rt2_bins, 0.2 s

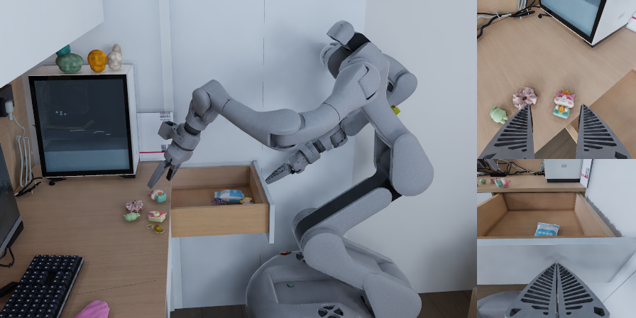R 221 -243 -54, 82 0 -57, -1 -100 -1, 0. L 652 51 86, 46 -27 -84, -60 -80 -7, 90. Camera 561 1720 768, -10 -93 -34, -99 11 0

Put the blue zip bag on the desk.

0 128 128 128 128 128 128 255 95 100 122 120 139 145 60
